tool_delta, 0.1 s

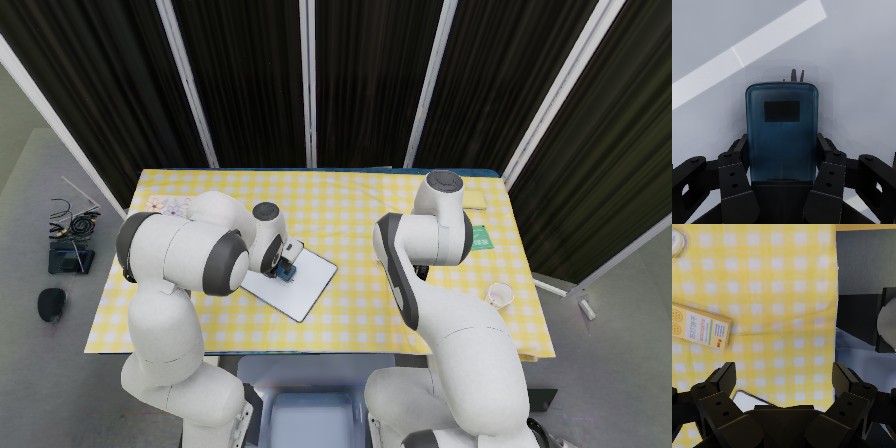R 223 940 466, 1 100 -3, -5 -3 -100, 85. L -157 1216 585, 0 100 0, -48 0 -88, 52. Camera 1243, 2 85 53, 100 -2 0

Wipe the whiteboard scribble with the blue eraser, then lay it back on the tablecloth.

L521502502500500500460
